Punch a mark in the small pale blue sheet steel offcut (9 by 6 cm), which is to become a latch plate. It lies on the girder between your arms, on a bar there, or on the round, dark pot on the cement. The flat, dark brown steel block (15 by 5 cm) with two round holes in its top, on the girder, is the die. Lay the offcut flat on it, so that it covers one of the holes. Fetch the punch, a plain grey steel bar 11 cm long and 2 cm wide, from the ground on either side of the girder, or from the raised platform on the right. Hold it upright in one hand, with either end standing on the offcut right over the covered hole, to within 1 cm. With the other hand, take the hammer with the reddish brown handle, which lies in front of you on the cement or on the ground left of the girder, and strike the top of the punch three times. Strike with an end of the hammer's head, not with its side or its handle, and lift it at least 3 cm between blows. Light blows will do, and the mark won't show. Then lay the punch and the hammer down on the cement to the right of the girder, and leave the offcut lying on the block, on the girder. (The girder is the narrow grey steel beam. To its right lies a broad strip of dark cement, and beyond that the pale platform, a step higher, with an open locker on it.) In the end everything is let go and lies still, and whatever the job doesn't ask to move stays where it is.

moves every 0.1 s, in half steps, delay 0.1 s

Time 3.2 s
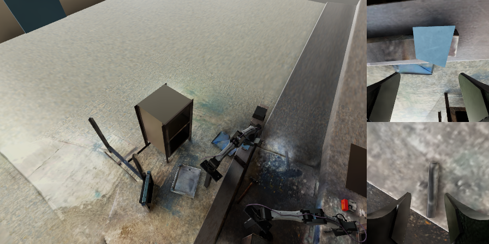C552 R798923308561579506511500401050 L661907503512599491440500420087

R513510494504502495500 L502510484494506502500
R511508495 L500510486494504502500
R508502497 L495508484493504504500
R506496501 L492504488495502503500
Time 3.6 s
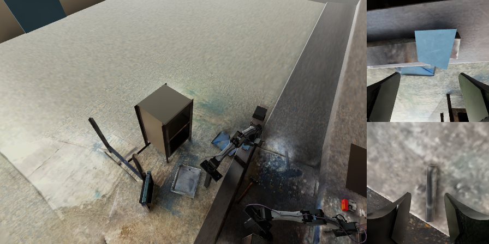C552 R798925307562579506510500400050 L662908502512599491439500421087

R505494504 L492502491
R503496505 L494500494
R502496503 L492500495
L493500497
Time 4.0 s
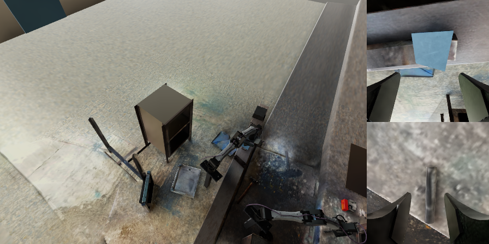C552 R799924307562578507510501400050 L662908501511599489438499422087

L496500498
hold
hold
hold
hold
